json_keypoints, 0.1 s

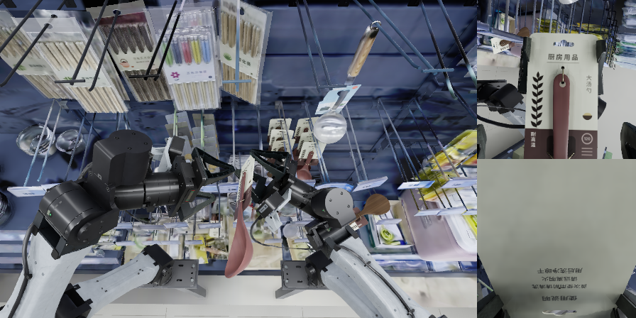R 172 -19 1198, 37 87 33, 19 -42 89, 70. L 112 41 1231, 30 -82 -49, 23 -43 87, 94. Camera -102 -6 1707, 49 1 -87, 1 -100 -1
{"right": {"points": [127.8, -122.9, 1157.4, 163.5, 0.2, 1157.8, 180.7, -37.8, 1237.3]}, "left": {"points": [75.9, 140.0, 1289.6, 124.9, 16.9, 1280.8, 98.8, 66.1, 1181.7]}}

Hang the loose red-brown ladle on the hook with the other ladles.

{"right": {"points": [125.7, -123.8, 1150.1, 156.6, -0.3, 1153.5, 174.6, -36.3, 1228.7]}, "left": {"points": [80.3, 132.1, 1284.0, 122.9, 6.4, 1277.2, 97.6, 55.1, 1177.1]}}
